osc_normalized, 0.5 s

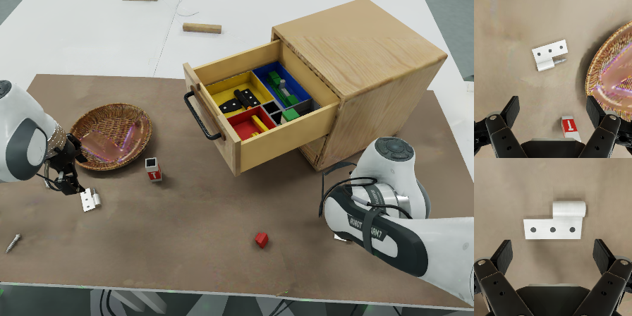R 369 -279 47, 1 0 -100, -97 23 -1, 87. L 426 430 139, 11 -4 -99, 97 20 9, 87. Camera -2 -3 862, 57 3 -82, 5 -100 0

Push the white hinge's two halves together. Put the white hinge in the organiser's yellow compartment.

[0.000, 0.000, 0.000, 0.000, 0.000, 0.000, -0.98, -0.062, 0.158, -0.287, -0.002, 0.089, 0.219, -0.97]
